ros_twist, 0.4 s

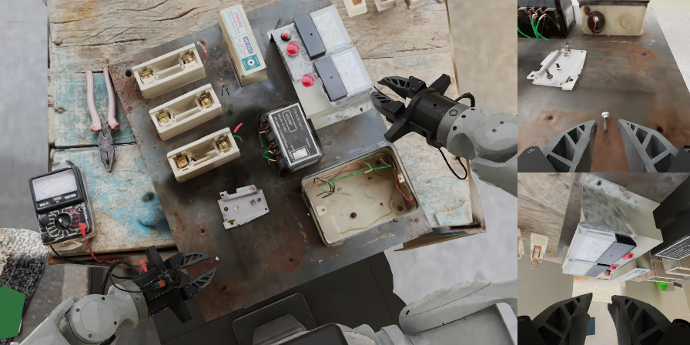R 389 -325 189, 74 35 -57, -40 92 4, 20. L 218 76 41, 10 -81 -57, -99 -13 0, 20. Camera 148 -3 1218, 17 -7 -98, -36 -93 0

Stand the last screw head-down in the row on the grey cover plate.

right_twist: {linear: {x: 0.000, y: 0.000, z: 0.000}, angular: {x: 0.00, y: 0.00, z: 0.00}}
right_gripper: {position: 0.020}
left_twist: {linear: {x: 0.003, y: -0.006, z: -0.011}, angular: {x: 0.00, y: 0.00, z: 0.00}}
left_gripper: {position: 0.020}
